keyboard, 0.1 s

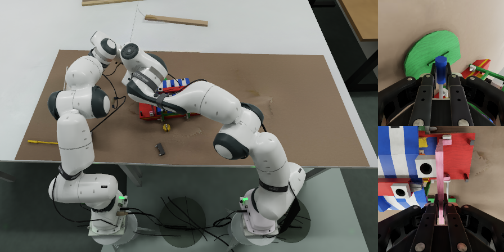R -188 932 700, 4 96 26, -99 6 -10, 9. L -227 1060 888, 71 69 -14, 71 -71 6, 16. Camera 1126, 2 89 46, 100 -2 0

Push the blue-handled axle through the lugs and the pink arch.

R> x9 L> a1 w6 x16
